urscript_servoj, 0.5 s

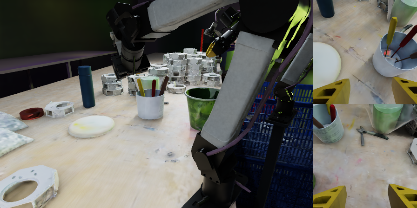R joints 4 73 70 -45 -26 -24, 331 -212 251, 56 48 -67, 63 -77 -2, 43. L joints 0 75 59 -23 26 6, 377 237 219, 69 -44 -58, -40 -89 20, 43. Camera -124 629 342, 65 -68 -35, -72 -69 0
servoj([0.0737, 1.2723, 1.2168, -0.7891, -0.4549, -0.4235]) # right
rq_move(140) # right
servoj([-0.0060, 1.3156, 1.0276, -0.4061, 0.4574, 0.0989]) # left
rq_move(138) # left

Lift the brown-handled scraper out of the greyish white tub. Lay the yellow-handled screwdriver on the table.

servoj([0.1660, 1.4453, 1.1409, -0.4611, -0.7607, -0.6783]) # right
rq_move(142) # right
servoj([-0.0795, 1.5742, 0.8648, 0.3593, 0.6917, 0.0103]) # left
rq_move(142) # left
